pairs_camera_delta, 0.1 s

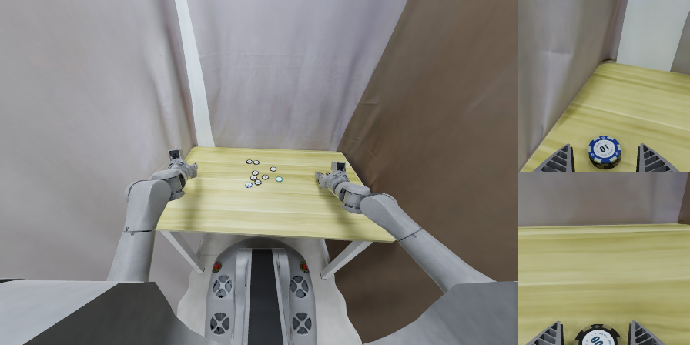R 342 9 809, 8 -21 97, 99 9 -7, 51. L -352 -32 754, -26 -20 94, 95 -19 23, 51. Base. Camera 571, 1 -74 -68

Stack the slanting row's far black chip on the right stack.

R: position x=-2 y=-7 z=-10 rotation rx=+0.2 ry=+0.0 rz=-0.2 grip=+1 | L: position x=+0 y=+0 z=+0 rotation rx=-0.1 ry=+0.0 rz=-0.1 grip=+1 | base forward=+0 left=+0 turn_left=+0.0
